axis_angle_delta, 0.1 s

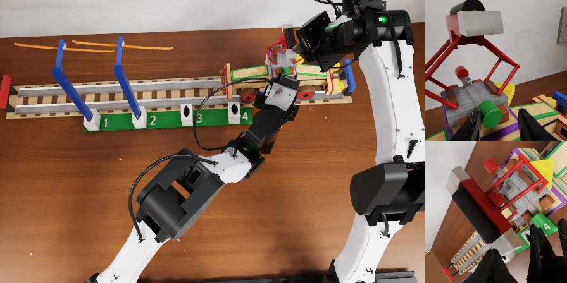R 502 -182 258, 47 39 -79, -62 -50 -61, 0. L 483 -176 162, 90 -43 5, -43 -90 0, 30. Camera 29 22 899, 37 -1 -93, -4 -100 0

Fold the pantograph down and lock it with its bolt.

left position: 0.3 0.2 0.0; rotation: -0.96 0.26 0.12 0.7; gripper: 3.0
